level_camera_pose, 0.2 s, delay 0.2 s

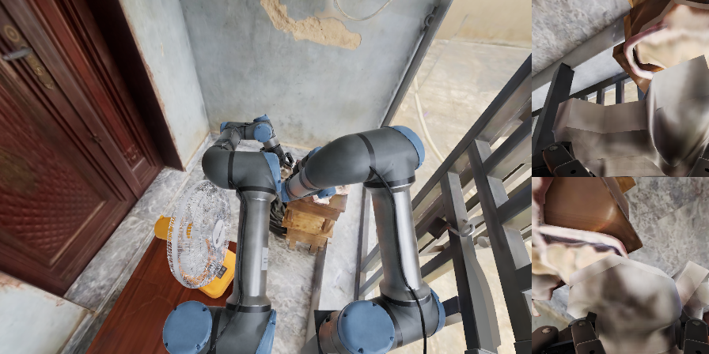R 125 981 780, -28 91 32, -75 0 -66, 56. L 103 987 806, 40 78 -48, 76 1 65, 82. Camera 1153, 0 77 63, 100 0 0
R531745445472591532425500434056 L526747451540578452576501565082

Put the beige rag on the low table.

R531745445472591532425500434016 L526747451540578452576501565040
